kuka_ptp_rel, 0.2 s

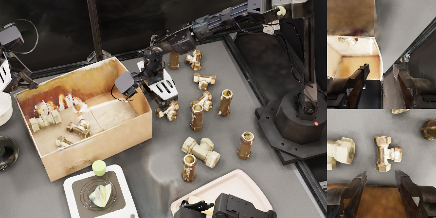R joints -25 14 18 -3 58 -37, 171 -119 56, 1 0 -100, -97 -24 -1, 45. L joints 61 -11 39 132 -41 -97, 268 201 153, 12 -66 -74, 98 19 0, 41. Camera -609 108 1022, 61 -19 -77, -29 -96 0

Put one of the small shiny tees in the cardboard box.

R: PTP_REL {A1 0.02, A2 0.03, A3 -0.13, A4 -0.04, A5 0.18, A6 0.05}
R: GRIP(44.3)
L: PTP_REL {A1 -0.05, A2 -0.06, A3 -0.07, A4 0.12, A5 -0.04, A6 -0.20}
L: GRIP(40.3)
